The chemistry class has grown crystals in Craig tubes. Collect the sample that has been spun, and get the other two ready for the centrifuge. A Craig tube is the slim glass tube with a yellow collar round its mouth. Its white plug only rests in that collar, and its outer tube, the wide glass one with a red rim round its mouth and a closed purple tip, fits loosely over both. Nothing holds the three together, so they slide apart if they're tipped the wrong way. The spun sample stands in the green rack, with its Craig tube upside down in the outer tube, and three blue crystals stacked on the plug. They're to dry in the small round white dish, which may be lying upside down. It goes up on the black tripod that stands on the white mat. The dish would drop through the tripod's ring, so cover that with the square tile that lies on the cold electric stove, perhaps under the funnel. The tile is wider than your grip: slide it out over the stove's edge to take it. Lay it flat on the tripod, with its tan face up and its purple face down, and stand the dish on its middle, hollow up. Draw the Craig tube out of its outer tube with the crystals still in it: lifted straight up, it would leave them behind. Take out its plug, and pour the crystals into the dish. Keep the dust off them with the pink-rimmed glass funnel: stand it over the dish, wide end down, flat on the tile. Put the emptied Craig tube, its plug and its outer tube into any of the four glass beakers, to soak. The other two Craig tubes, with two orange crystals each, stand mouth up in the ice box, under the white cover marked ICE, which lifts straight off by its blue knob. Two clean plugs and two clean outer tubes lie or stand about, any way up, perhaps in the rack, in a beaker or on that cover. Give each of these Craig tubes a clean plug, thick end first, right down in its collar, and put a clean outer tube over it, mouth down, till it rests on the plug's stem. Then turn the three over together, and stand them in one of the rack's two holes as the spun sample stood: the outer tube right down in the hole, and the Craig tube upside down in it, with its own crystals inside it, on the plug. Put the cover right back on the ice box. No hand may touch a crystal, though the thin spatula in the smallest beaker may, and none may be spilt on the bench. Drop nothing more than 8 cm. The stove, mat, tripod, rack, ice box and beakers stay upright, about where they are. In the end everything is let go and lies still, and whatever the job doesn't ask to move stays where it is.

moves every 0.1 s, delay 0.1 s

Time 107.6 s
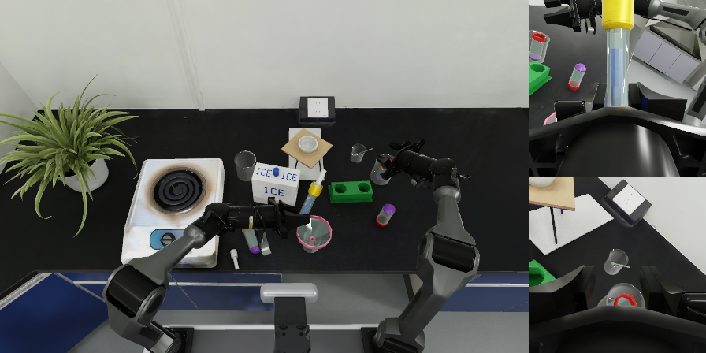C555 R595696411466554577567457560043 L529683348598516512518454413021

R476481472509485473500
R476481472509485474500
R477481473510485474500
R477482474510485474500
R477483475510485474500
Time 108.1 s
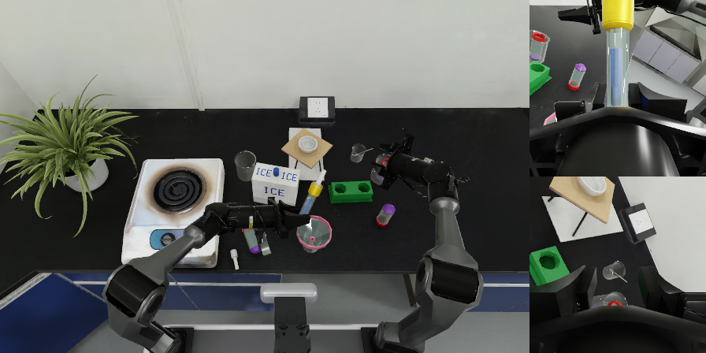C555 R584686399466555576537434565043 L529683348598516512518454413021

R478484476511486474500
R478484477512486474500
R479484478512486474500
R479483480513486474500
R479483481513486474500
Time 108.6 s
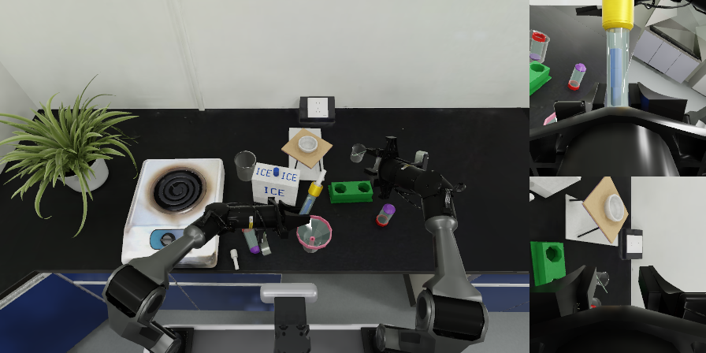C555 R572675386466555576498418558043 L529683348598516512518454413022

R478483482514486474500
R478484484515486475500
R478484486516486475500
R477483485516485475500
R476482483516485476500
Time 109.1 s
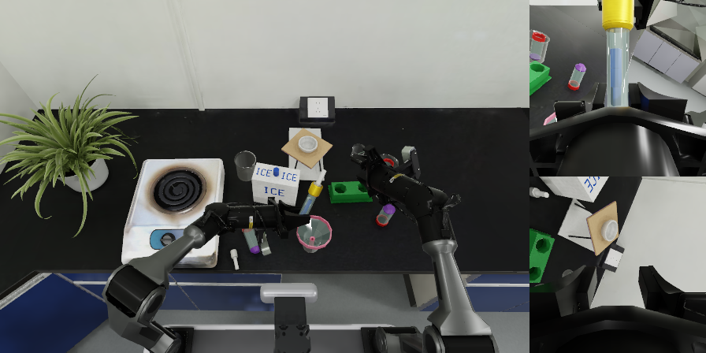C555 R559664372463552577456417535043 L529683348598516512518454413022

R476482482517485476500
R475481484518484477500
R476482486518484477500
R477483489518484477500
R479485491519485477500
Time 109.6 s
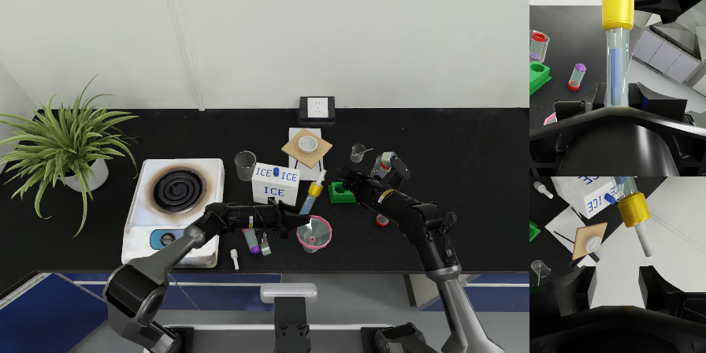C555 R548658359458551575430429509043 L529683348598516512518454413022

R481485494519486477500
R484490503516490482500
R488494512513493487500
R492496517510497492500
R494496519509499495500
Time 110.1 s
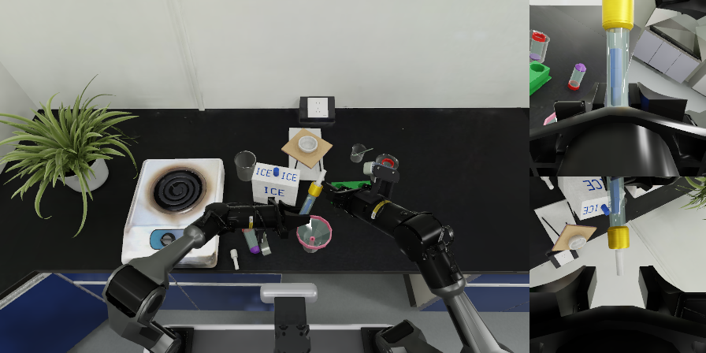C555 R542655350455551573417447485043 L529683348598516512518454413022

R495496520508501497500
R496496521507501498500
R496495521507501498500
R496495521507501499500
R496495521507501499500
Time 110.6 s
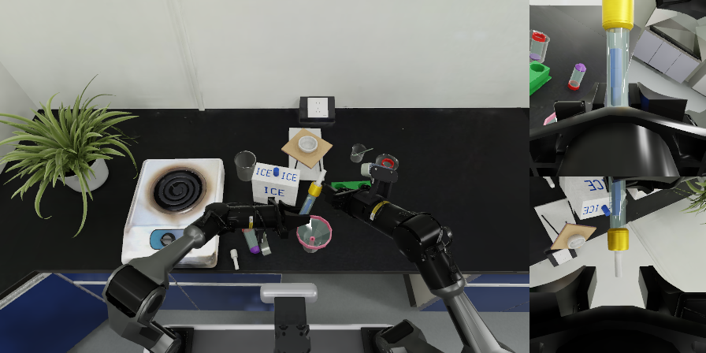C555 R542655350455552573416449484043 L529683348598516512518454413022

R496495521507501499500
R496495521507501499500
R496496521507501499500
R496496520506501499500
R496496519506502500500
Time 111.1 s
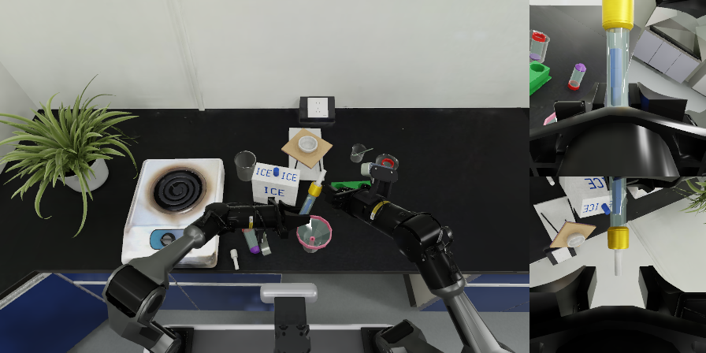C555 R542655350455551573415449484043 L529683348598516512518454413022

R495496519506502500500
R495496519506502500500
R495497518505501500500
R495497518505501500500
R495497518505501500500
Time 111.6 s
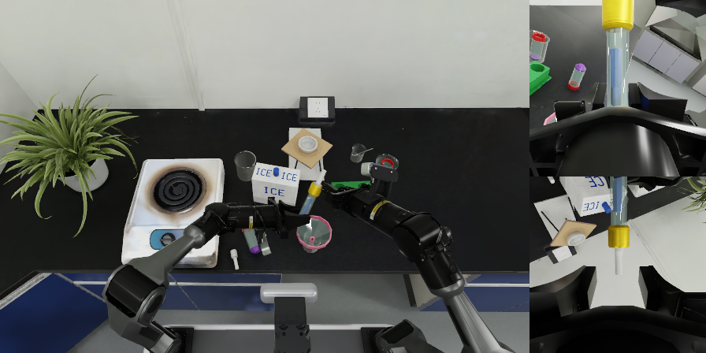C555 R542655351456551574415450484043 L529683348598516512518454413022

R495497518505501500500
R495497518505501500500
R495497518505501500500
R495497518505501500500
R495497518505501500500
R495497518505501500500
R496496515505501500500
R498494510505501500500
R499495505504500500500
R499495503
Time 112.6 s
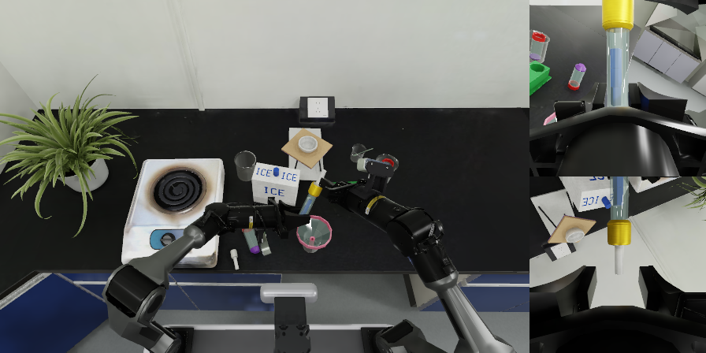C555 R541655354457549575415450484043 L529683348598516512518454413022

R499496502
R499496502
R499496502
R499496502
R499496502
R499496502
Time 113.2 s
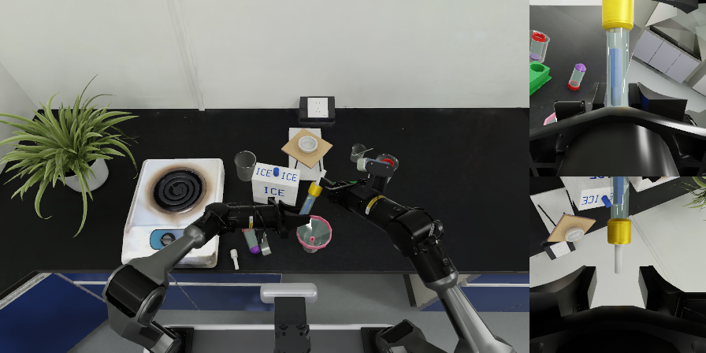C555 R541655355457549576415451483043 L529683348598516512518454413022

R499497502
R499498501
hold
hold
hold
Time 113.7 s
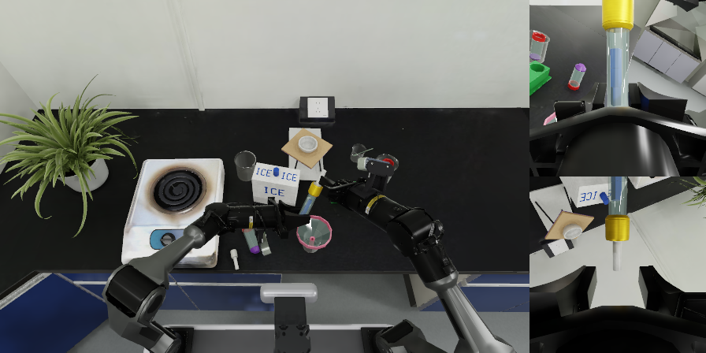C555 R541654355456548576415451482043 L529683348598516512518454413022

R496504509
R493507515500500501500
R492508517
R493508515
R494507512
R495506509
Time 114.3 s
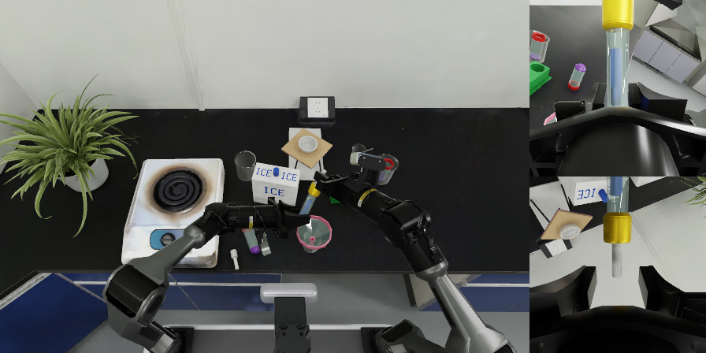C555 R538657361456547576415451482043 L529683348598516512518454413022

R496505507
R496504506
R496504506
R496504506
R497502503
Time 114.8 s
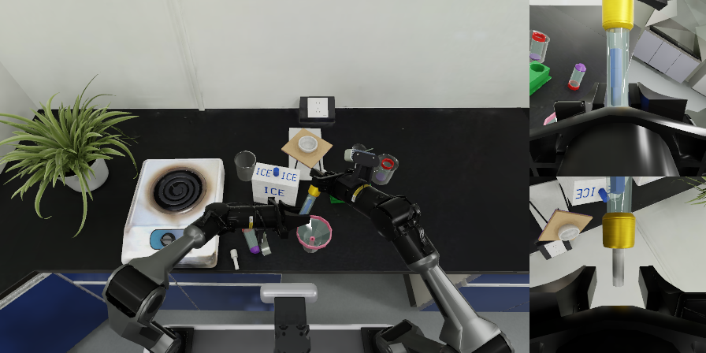C555 R536659365457548576415451482043 L529683348598516512518454413022

R498500501
R499499499
R499498498
R499498497
R500498497501500502460
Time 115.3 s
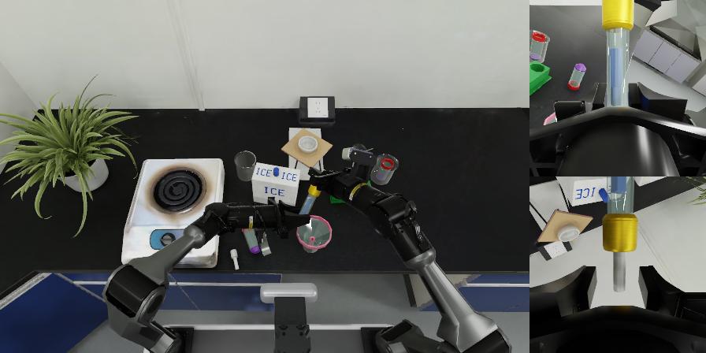C555 R536660366457548576415451483043 L529683348598516512518454413022

R500498497501500502460
R500498497500500502472
R500499496500500501490
R500499496500500501490
R501499496500500501490
R500499496
R500499496
R501499496
R500499496
R500499496
R501499496
R500499496
R500499496
R501499496
R500499496
R500499496
R501499496
R500499496
R500499496
R501499496
R500499496
R500499496
R501499496
R501499496
R500499496
R501499496
R501499496
R500499496
R501499496
R501499496
R501497498
R503494499
R504490501
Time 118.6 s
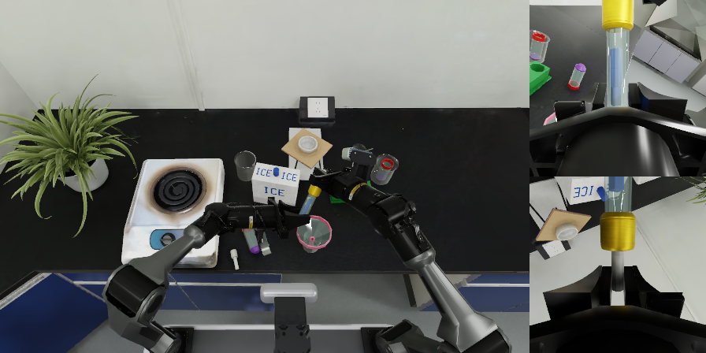C555 R536659366456547577415450482011 L529683348598516512518454413022

R505487502
R506486502
R506486502
R507484503
R508482504
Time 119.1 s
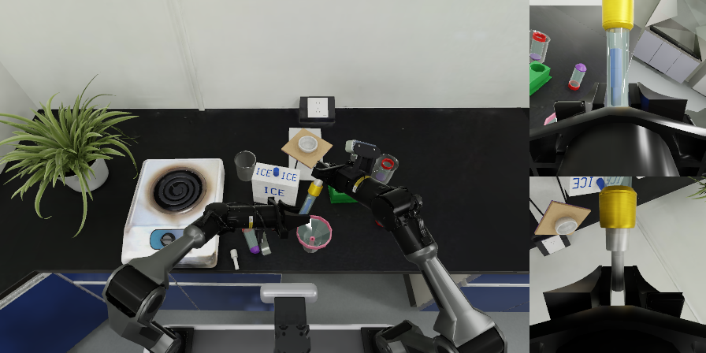C555 R537655369457547577415450482011 L529683348598516512518454413022

R516488510505504496490
R523495516511508491490
R534506525515512486490 L502499503499499499490
R543515532518515483490 L503499505498498499490
R549523536517514484490 L508498515495492496490
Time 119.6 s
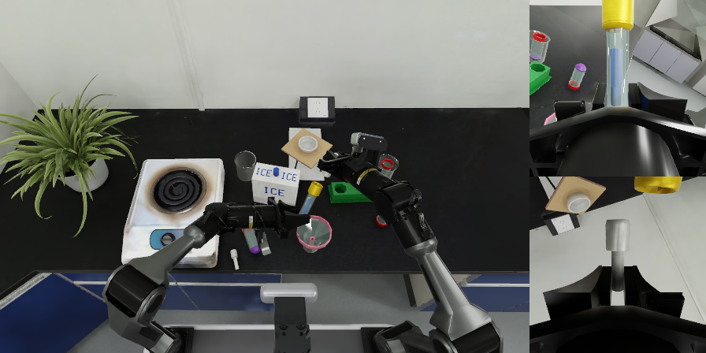C555 R545655376468543585409462485011 L529683349598516512519454413022

R552526537517513485490 L513495524492486493490
R553527538516510488490 L518492531490482491490
R551527537515507491490 L520489534490481491490
R551526536514504493490 L520486534490482490490
R550524535514503495490 L520483533490483489490
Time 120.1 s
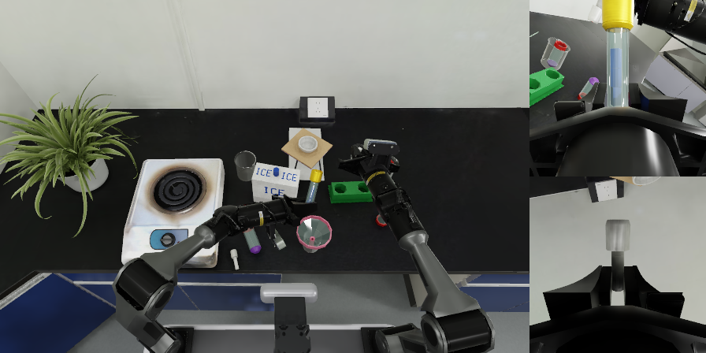C555 R567670393490529595402481495011 L534683359595511530531442425022

R551522534514500495490 L520480532490484488490
R551520533514498496490 L520477531490485487490
R551518531513495495490 L519474531491486486490
R551517530513492494490 L518471531491486485490
R550513529512488494490 L518468532491487484490
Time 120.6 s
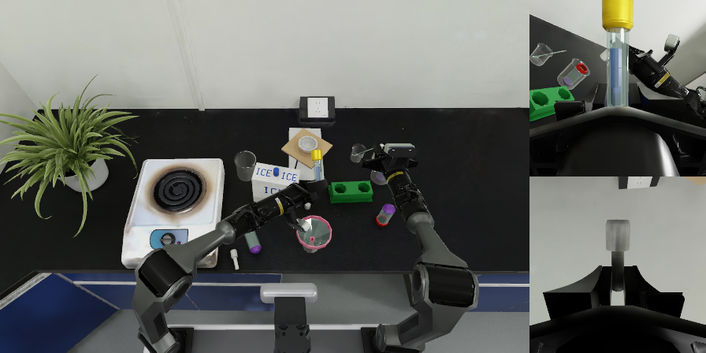C555 R590686410491516598401492492011 L542682375584507553539425447022

R549507529513485493490 L518465534490488483490
R538502522511485495490 L517463535491490483490
R528499515510487496490 L516462535492492483490
R515491507508492498490 L515464538493494482490
R509484503507496499490 L514466540494495481490
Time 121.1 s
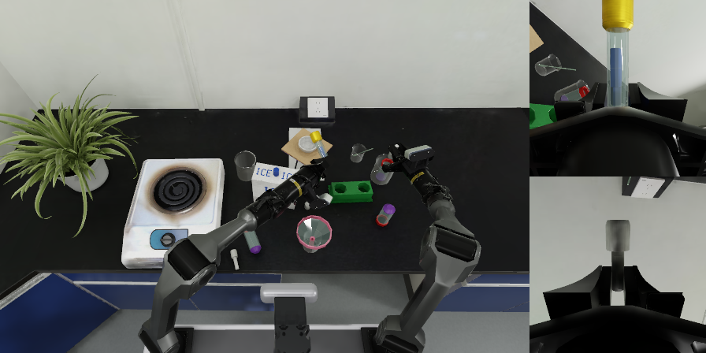C555 R607700421471510595404502471011 L549681394573507568533409475022

R506476500506500501490 L510476539497496479490
R506472498505502501490 L506484538500496479490
R506470498505504502490 L500485526504497484490
R507470498505505502490 L498479514508498488490
R507470498505505502490 L497462502512500491490
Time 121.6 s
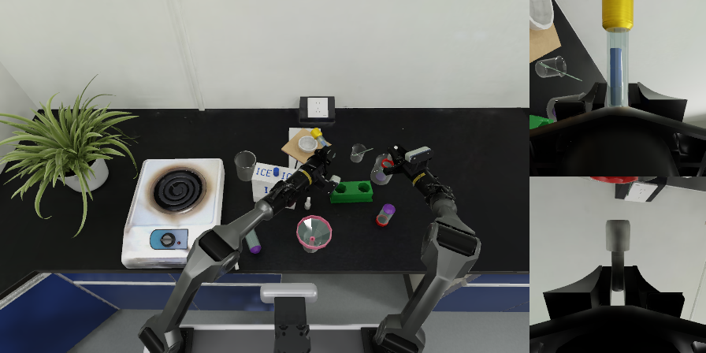C555 R607703422466509594406505465011 L554694410567508574518402494022

R507470498505505503490 L497447496514501492490
R507470498505505503490 L497440493515501492490
R507470498505505503490 L497439492514501493490
R507470498505505503490 L497440492514501493490
R507470498505505503490 L497442492514501494490
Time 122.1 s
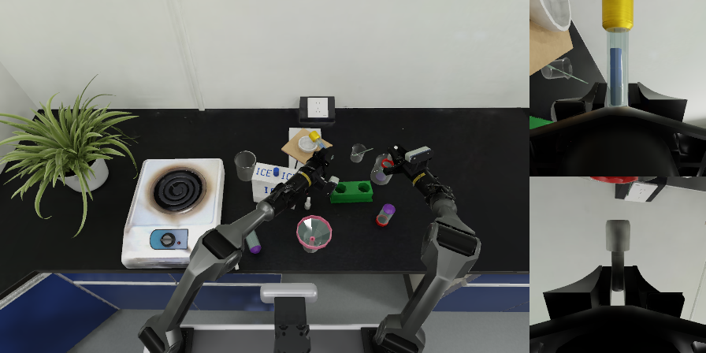C555 R607702422466508594406504466011 L554697412566507574516401495022

R506474498504504502490 L498442491514502494490
R505482498503503501490 L498441491514502494490
R504492499 L498442491514502494490
R503497499 L497442491514501495490
R503498499 L497442491514501495490
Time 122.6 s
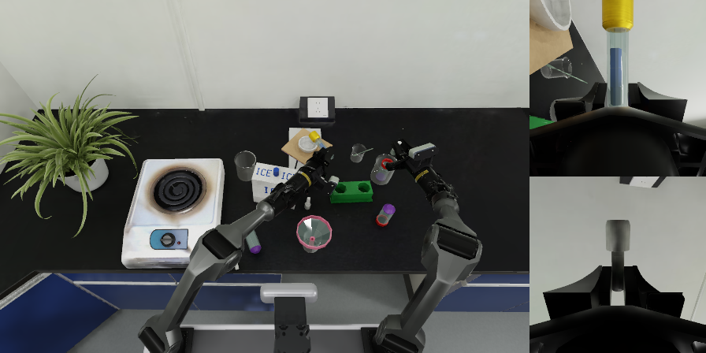C555 R608696422468504595405505468011 L554697412567507574515401496022

R503498499 L498442492515501495490
R503498499 L497442492514502494490
R503498499 L497441492514502494490
R503498499 L498442491514502494490
R502498499 L498442491514501495490
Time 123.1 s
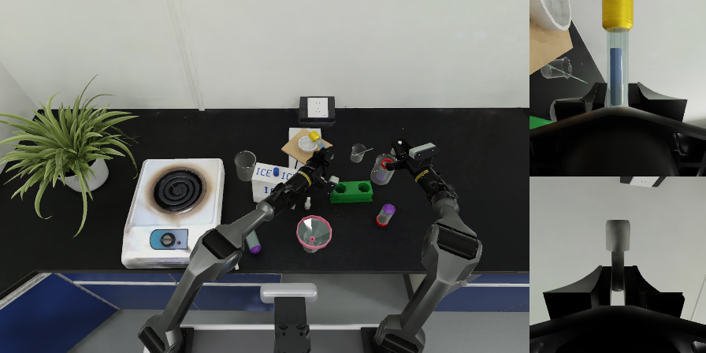C555 R608696422469504595405505468011 L554697412567507574515401496022

R502499499 L497442492514501495490
R502499499 L497442492514501495490
R502500500 L497442492514501494490
R502500500 L498442491514502494490
R502500499 L498442491514502494490
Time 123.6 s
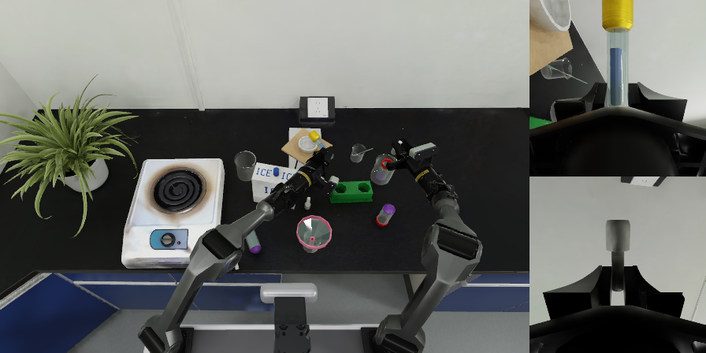C555 R608695422469504595405505469011 L554697412566507574515401495022

L498442491514502494490
L498442491514501495490
L497442491514501495490
L497442492514501495490
L497442492514502495490
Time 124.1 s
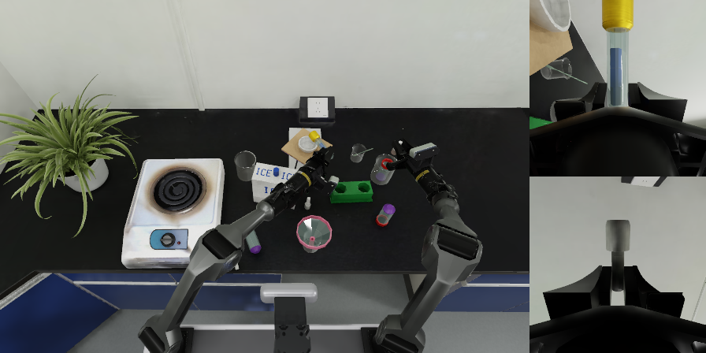C555 R608695421469504595405505469011 L554697412566507575515401495022

L497442491514502495490
L498442491514502494490
L498442491514501495490
L497442491514501494490
R498515501498500500490 L497442492514501495490
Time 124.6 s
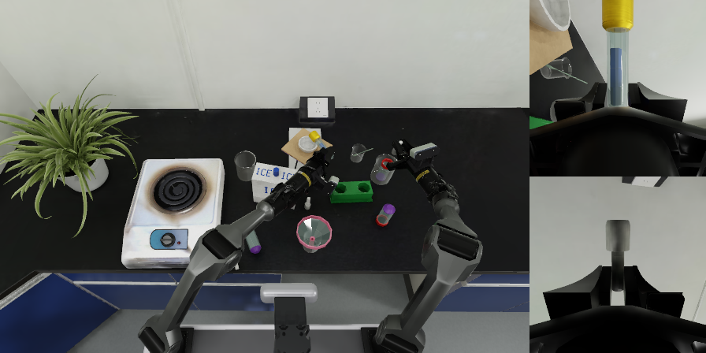C555 R609695421470504595405504470011 L554697412566507574515401495022

R497530502496500499490 L497442492514502494490
R496532503496499498490 L497442492514502494490
R495538504495499498490 L498442491514502494490
R494537504495499498490 L498442491514501495490
R494535504495499498490 L497442492514501495490
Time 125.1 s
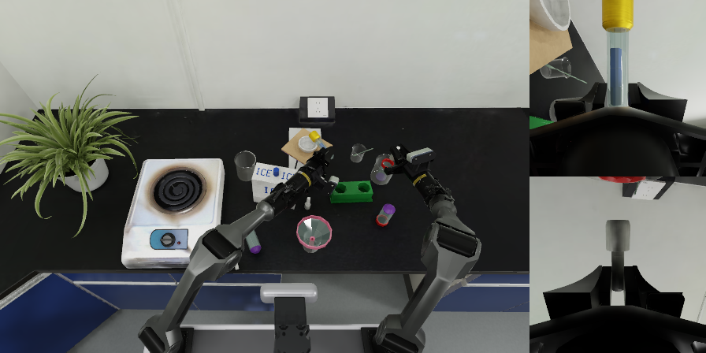C555 R609704422471508595405504470011 L554697412567507574515401495022

R494525503497498498490 L497442492514501495490
R495521502498498498490 L497443492514501495490
R495519502 L498442491514502495490
R494518501 L498442491514502494490
R493517501 L498442491513502494490
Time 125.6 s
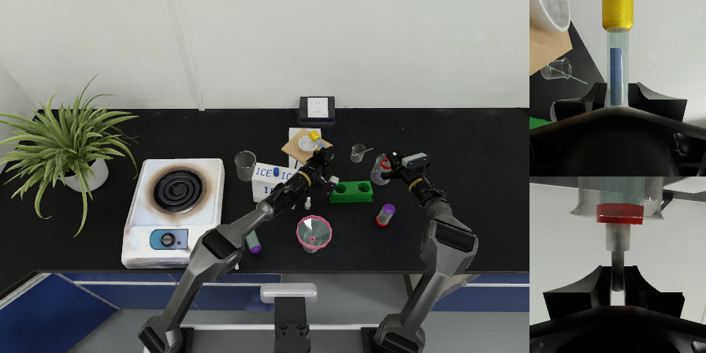C555 R609712422471512595404504471011 L554697412566507574515401495022

R492513501501497499490 L498443491514501494490
R492511501501497499490 L498443491514501495490
R492510501501496500490 L497442492514501495490
R492511500501496500490 L497443492514501495490
R491511500501496500490 L497443492514502495490
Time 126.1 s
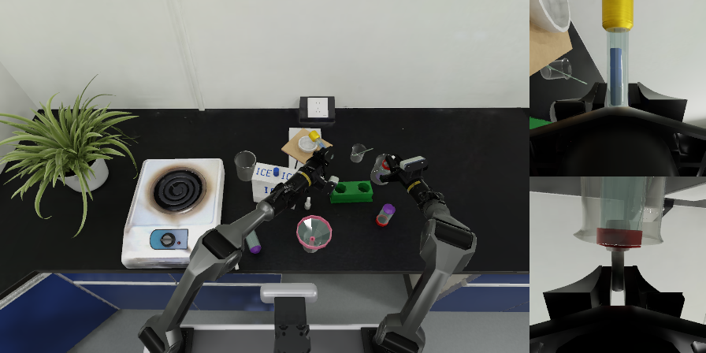C555 R609717422472513595404503471011 L554696412566507575515401495022

R492507500502497499490 L497442491514502495490
R493504500502497499490 L498443491514502494490
R492503500502497499490 L498443491514501494490
R492503500501497499490 L498442491514501494490
R492502500501497499514 L497443492514501495490
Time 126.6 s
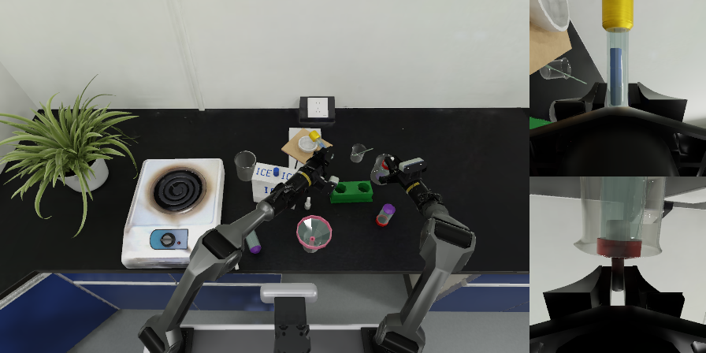C555 R609718423472513595404504471011 L554696412566506575515401495022

R491502500501497499513 L497443492514502495490
R491503500501496499510 L497443492513502495490
R492503500501496499500 L498443491513502495490
R492503500501497499500 L498443491514501495490
R492503500501497499500 L497443492514501495490
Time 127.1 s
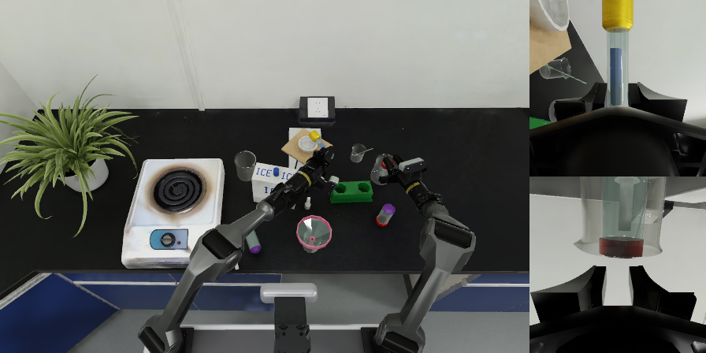C555 R609718423472513595404503471023 L554696412567506574515401495022

R492503500501496499500 L497443492514501495490
R491503500501496499500 L497443492513502495490
R492503500501497500500 L498443491513502495490
R492502500501497500500 L498443491513502494490
R491503500501496499500 L498444491514501495490
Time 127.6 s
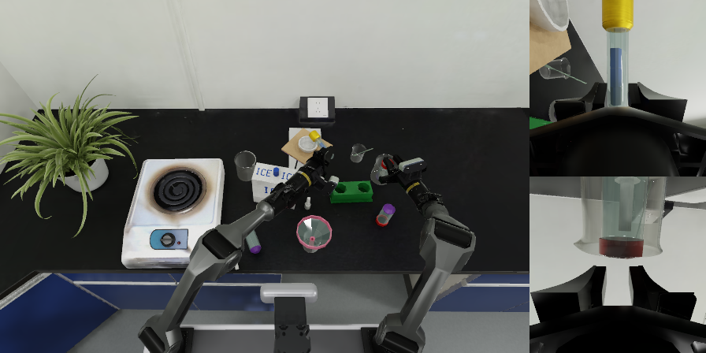C555 R609718423472513595404504471023 L554696412567506574515401495022

R491503500501496499500 L497443492514501495490
R491503500501496499500 L497443492514501495490
R491503499501496499500 L497444492513501495490
R491503500501496499500 L498443491513502495490
R491503500501496499500 L498443491513502495490
R492503500501497499500 L498443491513502495490
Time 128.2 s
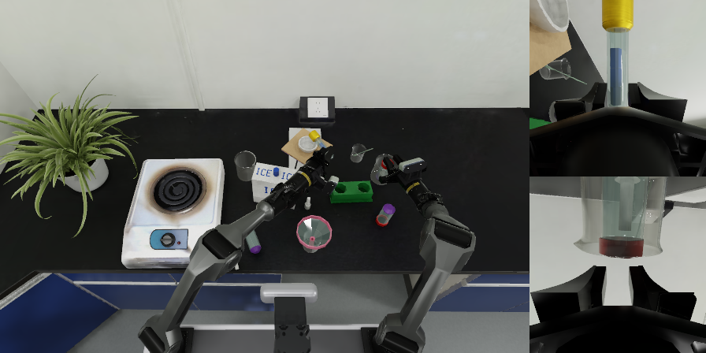C555 R609718423472513595404503471023 L554696412566506574515401495022

R492503500501497499500 L498443491514501495490
R491503499501496499500 L498444491514501495490
R491503499501496499500 L497444491514501495490
R491503500501496499500 L497443492513502495490
R492503500500496499500 L497443492513502495490
